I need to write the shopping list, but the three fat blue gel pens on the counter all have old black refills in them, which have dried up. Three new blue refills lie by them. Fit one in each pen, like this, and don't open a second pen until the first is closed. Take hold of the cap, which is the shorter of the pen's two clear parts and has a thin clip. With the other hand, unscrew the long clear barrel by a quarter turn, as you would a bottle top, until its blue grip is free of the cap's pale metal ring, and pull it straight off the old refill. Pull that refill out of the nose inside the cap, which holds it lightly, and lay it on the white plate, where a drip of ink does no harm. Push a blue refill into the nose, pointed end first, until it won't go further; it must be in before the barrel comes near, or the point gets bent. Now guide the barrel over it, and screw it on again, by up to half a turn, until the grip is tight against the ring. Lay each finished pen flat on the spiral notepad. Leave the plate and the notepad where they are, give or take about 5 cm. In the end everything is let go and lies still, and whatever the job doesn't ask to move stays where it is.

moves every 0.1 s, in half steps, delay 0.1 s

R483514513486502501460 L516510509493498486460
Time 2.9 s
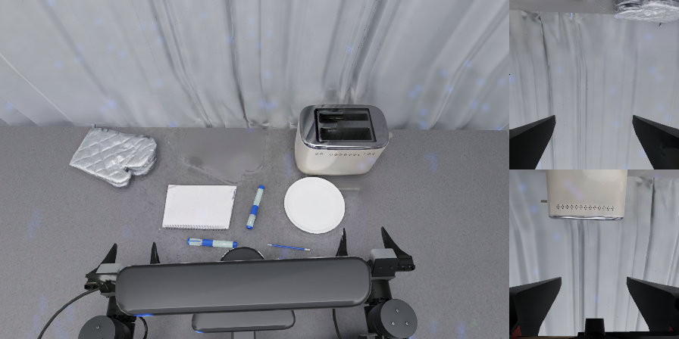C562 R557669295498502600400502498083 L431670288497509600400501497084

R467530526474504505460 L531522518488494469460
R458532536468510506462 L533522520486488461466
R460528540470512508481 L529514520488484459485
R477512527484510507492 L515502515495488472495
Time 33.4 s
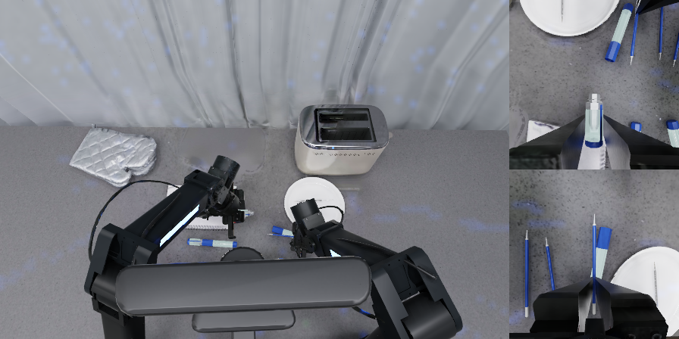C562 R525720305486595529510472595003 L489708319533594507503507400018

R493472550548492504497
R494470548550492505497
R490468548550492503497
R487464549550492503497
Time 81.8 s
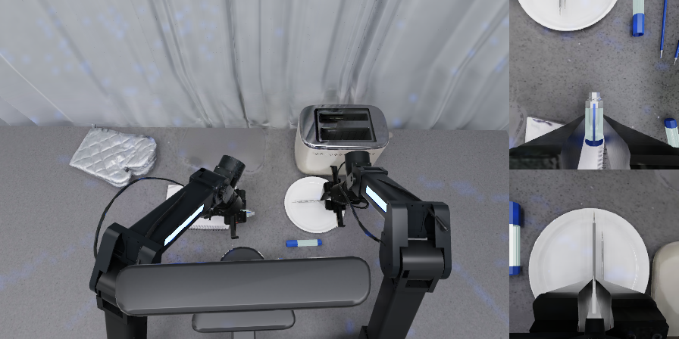C562 R546719332467593516497482598003 L489709319528596507504506400018

R510542501
R510536501
R510530503
R508528498500500496500
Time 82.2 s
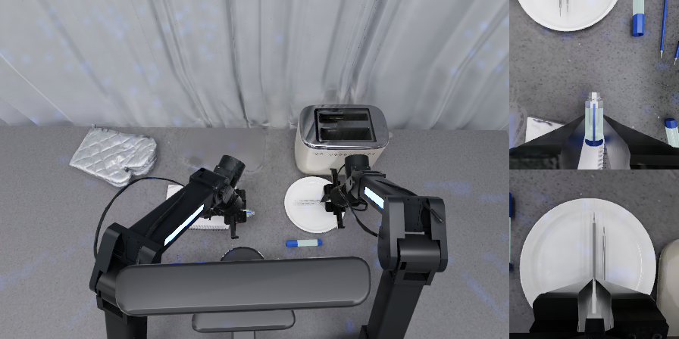C562 R547725332467593517497481598003 L489709319528596507504506400018

R508524498
R508524500
R508526500
R508522498
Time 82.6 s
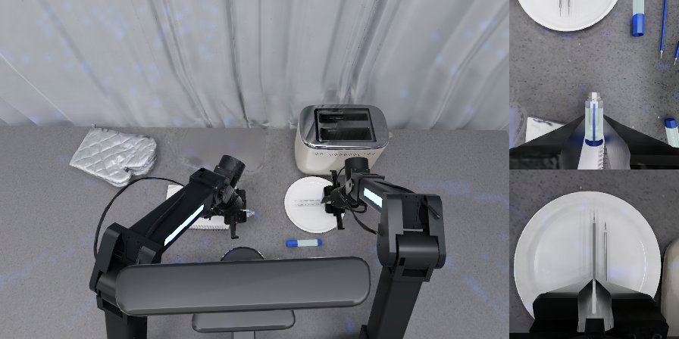C562 R547728333467593517497481598003 L489709319528596507504506400018

R506516498
R506512498
R504510496
R504510496
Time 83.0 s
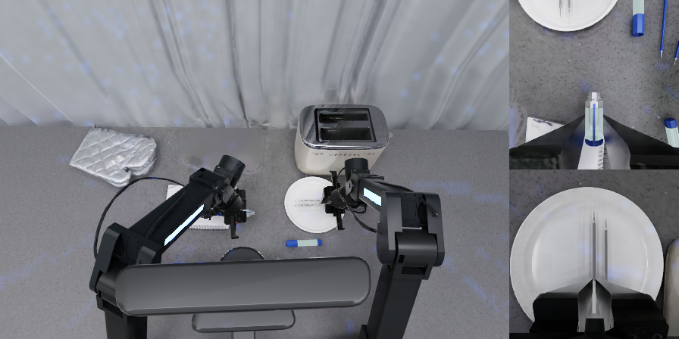C562 R547729333467593518497480598003 L489709319528596507504506400018

R504510496
R504510496
R504508498
R502504498
hold
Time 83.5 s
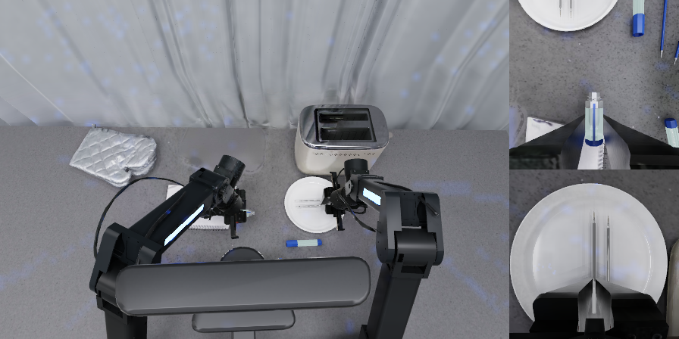C562 R548730333468593517496481598003 L489709319528596507504506400018

hold
hold
R500500500502500500514
R500500500502500500509
R500500500500500500505
